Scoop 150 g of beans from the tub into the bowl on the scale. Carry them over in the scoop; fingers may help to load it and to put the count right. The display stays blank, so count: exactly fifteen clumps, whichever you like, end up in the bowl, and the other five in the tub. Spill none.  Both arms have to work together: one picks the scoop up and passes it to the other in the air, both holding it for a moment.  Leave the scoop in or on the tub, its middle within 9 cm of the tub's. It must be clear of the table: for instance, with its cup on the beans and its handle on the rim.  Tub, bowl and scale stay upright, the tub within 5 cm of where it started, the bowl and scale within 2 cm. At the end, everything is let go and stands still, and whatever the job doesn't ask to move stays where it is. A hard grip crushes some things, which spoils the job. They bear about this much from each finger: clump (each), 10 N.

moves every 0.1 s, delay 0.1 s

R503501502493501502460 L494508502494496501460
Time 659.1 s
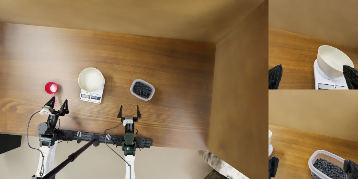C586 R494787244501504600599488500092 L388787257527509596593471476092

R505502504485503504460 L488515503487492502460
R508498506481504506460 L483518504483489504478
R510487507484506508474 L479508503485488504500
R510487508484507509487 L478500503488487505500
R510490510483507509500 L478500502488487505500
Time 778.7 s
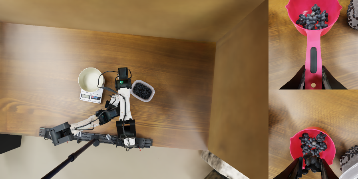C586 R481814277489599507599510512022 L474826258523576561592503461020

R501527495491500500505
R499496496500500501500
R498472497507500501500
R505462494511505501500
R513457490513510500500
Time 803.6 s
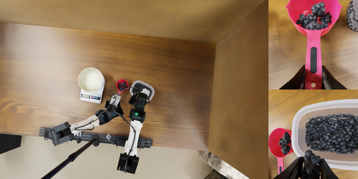C586 R504805260495586550583532455021 L474826258523576561592503461020

hold
hold
R488502510498498502500
R476502519496497503500
R468499528496496504500
R480491524
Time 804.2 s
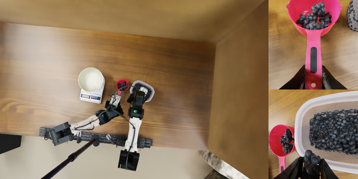C586 R497808264489588545584532457021 L474826258523576561592503461020

R481490524499500502500
R476491526498499503500
R469492532497498503500
R479493523
R481500523497500502500
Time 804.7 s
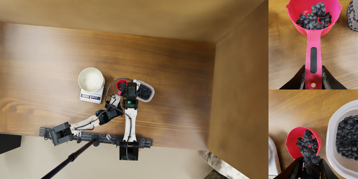C586 R487808272483590541585534459021 L474826258523576561592503461020

R479507524494500503500
R479509524494499502500
R488518516492500501500
R497525510491501500500
R500519507493501500500
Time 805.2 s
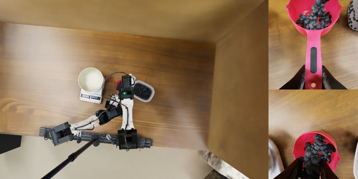C586 R481816278481593530584531456021 L474826258523576561592503461020

R500509505496501500505
R500497507500501500505
R499474509507500500500
R498456508512500500500
R510452501511503498500
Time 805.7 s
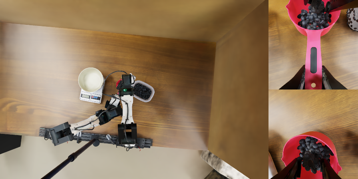C586 R481817278481594528584530455025 L474826258523576561592503461020

R523455493507506495500
R527470490502507494500
R537482489498509493500
R541486488497510492500
R541484490499510491500
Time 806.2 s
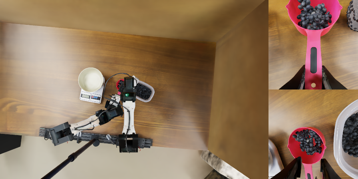C586 R489809272487595528581526448025 L474826258523576561592503461020

R530482496502507492500
R526483497501506492500
R525485495500505493500
R526485497500505493500
R524483499502505493500
